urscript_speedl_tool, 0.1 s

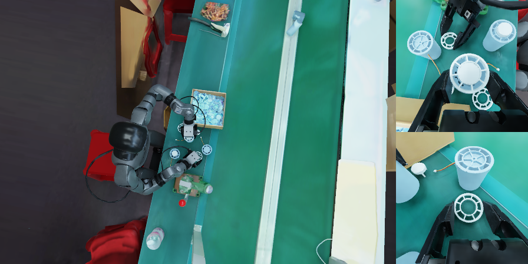R 2 1422 164, 59 64 49, 64 0 -77, 51. L -44 1369 263, 0 78 -63, -100 0 1, 53. Camera 1432, 0 98 21, 100 0 0

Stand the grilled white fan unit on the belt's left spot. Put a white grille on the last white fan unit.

speedl(in_tool([0.052, 0.002, -0.041, -0.01, 0.06, 0.01]), a=5) # right
rq_move(120) # right
speedl(in_tool([0.098, -0.167, -0.067, 0.47, -0.01, -0.62]), a=5) # left
rq_move(120) # left
